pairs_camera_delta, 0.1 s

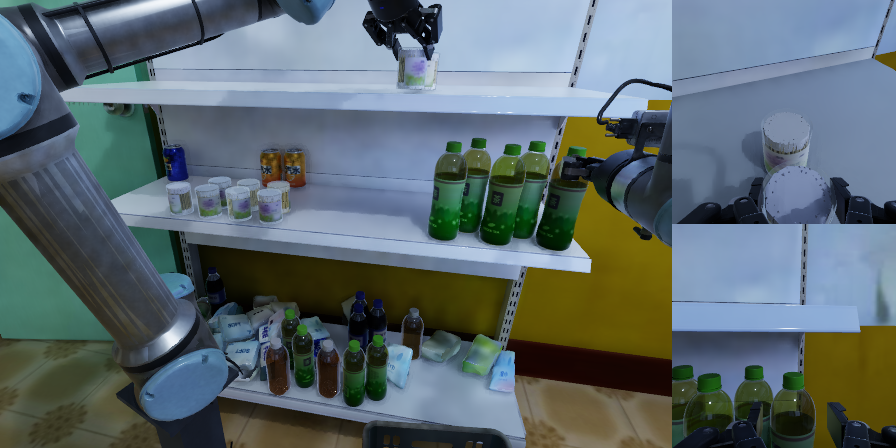R 426 -100 595, 29 -32 90, 96 11 -27, 56. L 150 -328 697, 45 32 84, 82 22 -53, 58. Camera 908, -1 -92 -40

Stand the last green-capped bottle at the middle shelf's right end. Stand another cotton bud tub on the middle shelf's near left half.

R: position x=+0 y=+0 z=+0 rotation rx=+0.1 ry=+0.0 rz=+0.0 grip=-1 | L: position x=+0 y=-22 z=-10 grip=-40
